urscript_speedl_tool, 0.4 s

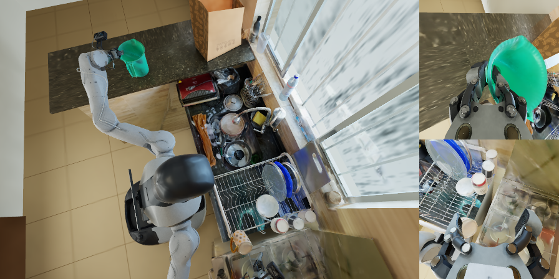R 284 1057 -239, 65 58 50, 62 -2 -78, 121. L -525 951 880, 22 60 77, 95 -31 -2, 9. Camera 1361, 0 94 33, 100 0 0

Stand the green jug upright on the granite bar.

speedl(in_tool([0.000, 0.000, 0.000, 0.00, 0.00, 0.00]), a=5) # right
rq_move(0) # right
speedl(in_tool([-0.011, -0.033, 0.028, 0.03, 0.03, -0.02]), a=5) # left
rq_move(255) # left
